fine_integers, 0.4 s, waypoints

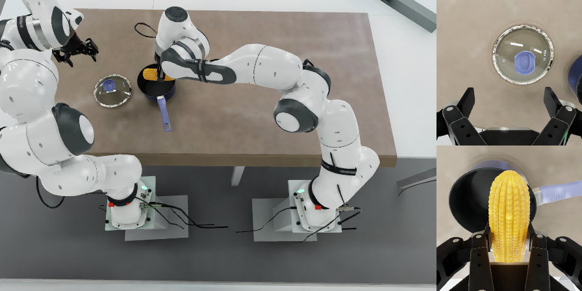R 431 265 168, 0 31 -95, -100 3 1, 43. L 445 556 222, 0 0 -100, 30 -95 0, 87. Camera -227 22 1171, 33 0 -94, 2 -100 1
43095,26511,16797,-20213,20840,3357,4326,44476,55582,22212,-31007,-4768,-40,8704

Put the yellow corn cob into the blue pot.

46139,30291,12654,-19339,21517,3070,354,44451,55601,22211,-31014,-4770,-32,8726
